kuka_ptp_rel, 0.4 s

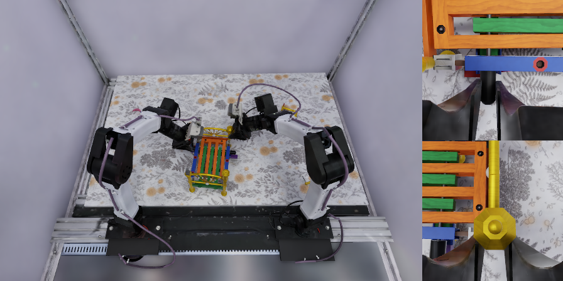R joints 20 104 66 -14 -51 -46, 353 -53 98, 10 86 -49, 99 -11 1, 19. L joints -19 105 70 -45 44 74, 310 107 66, -9 -70 -71, -99 13 -1, 15. Camera -180 10 949, 51 2 -86, 0 -100 -2

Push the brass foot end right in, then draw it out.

R: PTP_REL {A1 -0.81, A2 1.91, A3 2.76, A4 -1.68, A5 -0.47, A6 -1.04}
L: PTP_REL {A1 0.02, A2 -0.01, A3 0.02, A4 -0.07, A5 -0.01, A6 0.23}
L: GRIP(0.0)
